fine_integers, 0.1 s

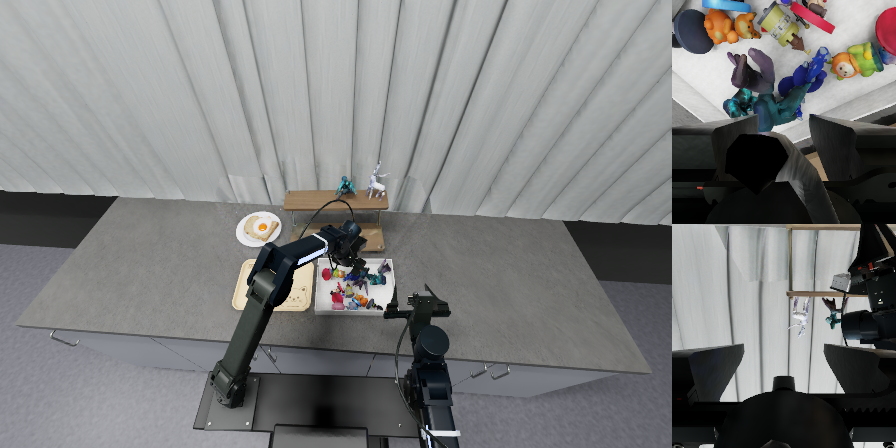R 244 -236 276, 100 3 -6, -3 100 -1, 84. L 401 -83 114, 12 -31 -94, 62 76 -17, 43. Camera -107 -34 987, 63 2 -77, 2 -100 0
24366,-23603,27622,-337,16327,179,8380,40097,-8290,11356,9361,27411,-3783,4265

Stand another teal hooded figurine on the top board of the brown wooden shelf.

24366,-23610,27630,-334,16325,176,8380,39277,-8904,10857,7796,28466,-4070,4791
